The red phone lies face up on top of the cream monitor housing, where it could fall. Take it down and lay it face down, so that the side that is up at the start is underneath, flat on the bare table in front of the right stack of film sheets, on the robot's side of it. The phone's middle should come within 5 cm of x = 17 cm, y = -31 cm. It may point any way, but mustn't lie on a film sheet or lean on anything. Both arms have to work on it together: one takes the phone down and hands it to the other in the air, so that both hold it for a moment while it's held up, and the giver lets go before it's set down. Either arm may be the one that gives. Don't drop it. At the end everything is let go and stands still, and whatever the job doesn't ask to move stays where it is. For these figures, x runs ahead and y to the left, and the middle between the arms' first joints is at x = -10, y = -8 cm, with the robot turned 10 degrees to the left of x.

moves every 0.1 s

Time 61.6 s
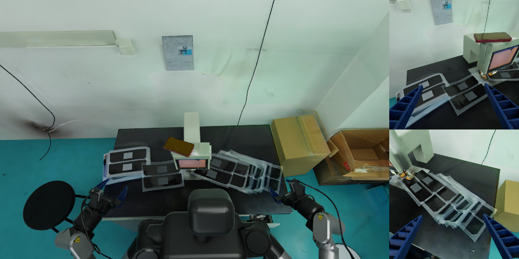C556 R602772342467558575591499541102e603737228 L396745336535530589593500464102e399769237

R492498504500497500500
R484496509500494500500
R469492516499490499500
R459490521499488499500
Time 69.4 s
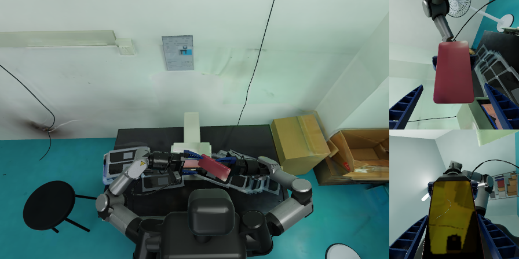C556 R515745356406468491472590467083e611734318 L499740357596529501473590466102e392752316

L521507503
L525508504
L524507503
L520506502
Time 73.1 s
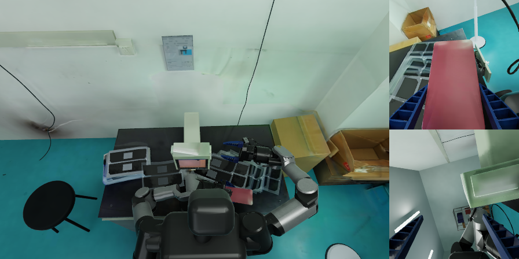C556 R528751383401498516495597477101e612725316 L549810337584554498487517402082e426780323

L522560490485494505490
L517555492489495503490
L513550494492497502490
L508541496494498502490
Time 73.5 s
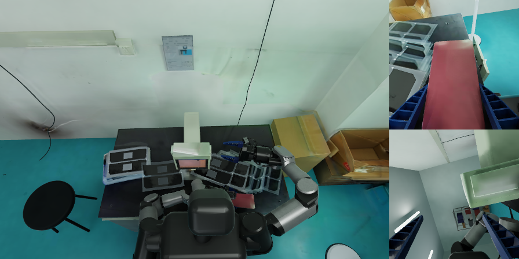C556 R528751383401498517495597477101e612725316 L555831335582557495492503400082e435788317

L505534497496498501490
L503524498
L501518498
L501508499
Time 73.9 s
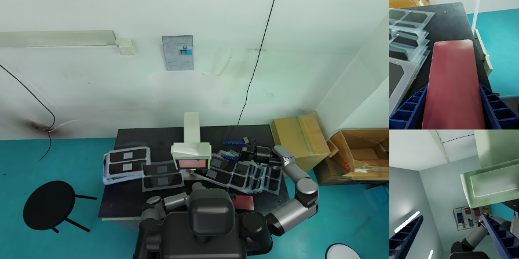C556 R528751383401498517495597477101e612725316 L556840335582557495494501400082e438790314

L501502499e501498503
Le500497504
hold
hold
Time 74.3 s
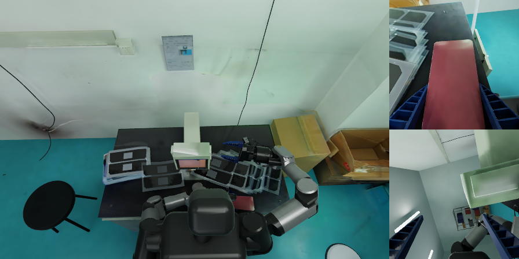C556 R528751383401498517495597477101e612725316 L556841334582557495494500400082e438790315

L499502501
L499503501
L499505500
L500504500
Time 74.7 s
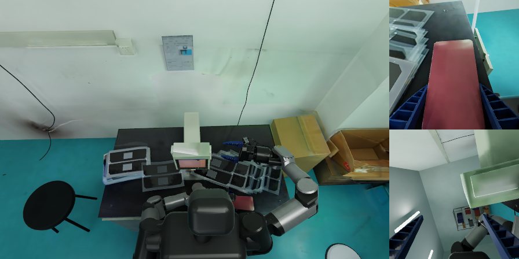C556 R528751383401498517495597477101e612725316 L556842335582557495494501400082e438790315

L500504500
L501504499e501497505
L501504499e501496505
L499505500
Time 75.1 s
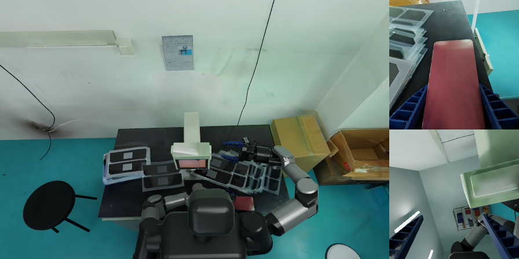C556 R528751383401498517495597477101e612725316 L556843334582556495494500400082e438789316

L500500500
hold
hold
hold
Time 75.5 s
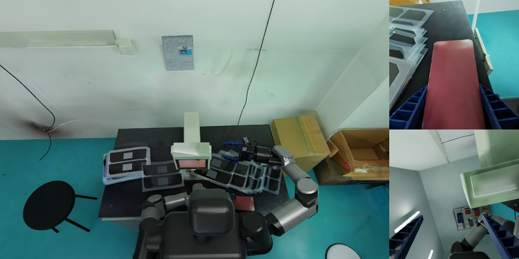C556 R528751383401498517495597477101e612725316 L556842334582557495494500400082e438789316

L500501500500500500517
L500500500500500500517
L500499500500500499513
L500498500
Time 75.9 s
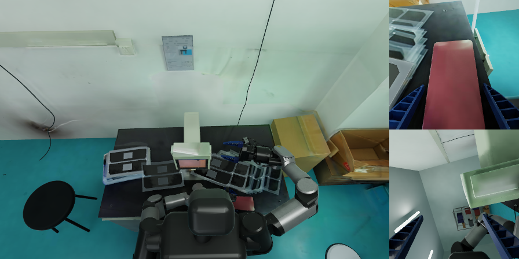C556 R528751383401498517495597477101e612725316 L557842334582556495493501400097e438789316

L499491500
L498484501
L491471502e486491509
L485462503e480489510
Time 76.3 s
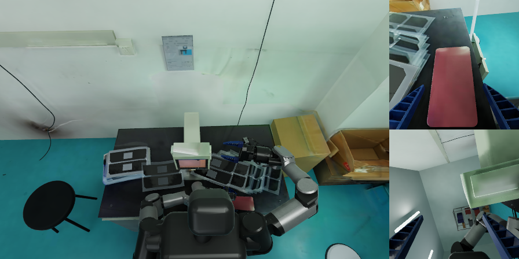C556 R528751383401498517495597477101e612725316 L554834334582556495494499400097e434787317

L478463504
L475468504
L478479504
L484486503
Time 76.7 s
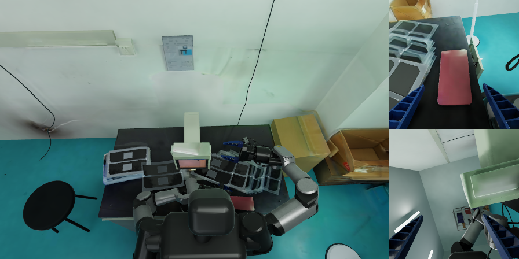C556 R528751383401498517495597477101e612725316 L546823335583556495494500400097e425783319

L492494502
L497498501
hold
hold
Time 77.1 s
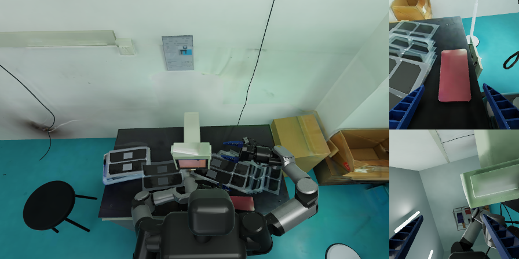C556 R529751383401498517495597477101e612725316 L544822335583556495494501400097e424782319

hold
hold
hold
hold
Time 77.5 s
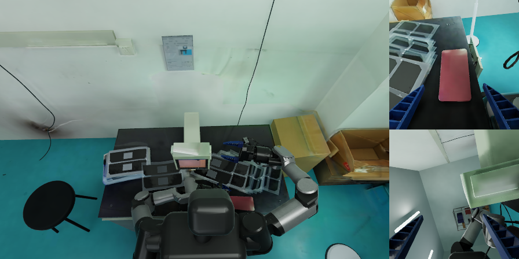C556 R529751383401498517495597477101e612725316 L544822335583556495494501400097e423782319

hold
hold
hold
hold
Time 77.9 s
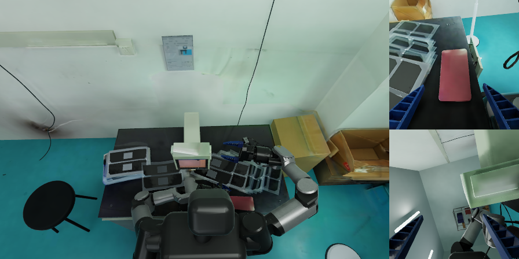C556 R529751383401498517495597477101e612725316 L544822335583556495494500400097e423782319

hold
hold
hold
hold
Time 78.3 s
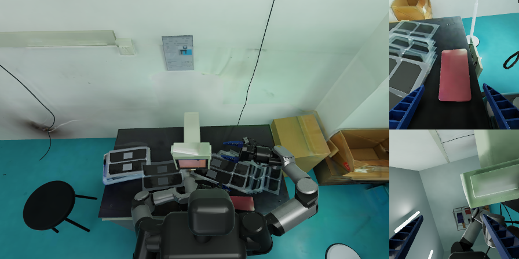C556 R529751383401498517495597477101e612725316 L544822335583556495494500400097e423782319

done
